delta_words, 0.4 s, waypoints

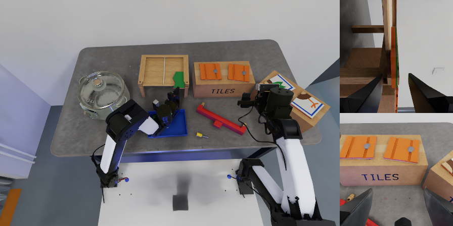R 325 602 405, 2 53 85, 100 0 -2, 61. L 26 737 522, 36 -1 93, -1 -100 0, 31. Camera 862, -2 88 47, 100 2 0

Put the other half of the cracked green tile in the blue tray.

R right 0 tipaway 0 open 1 L right 8 down 1 away 24 tipaway 0 close 1
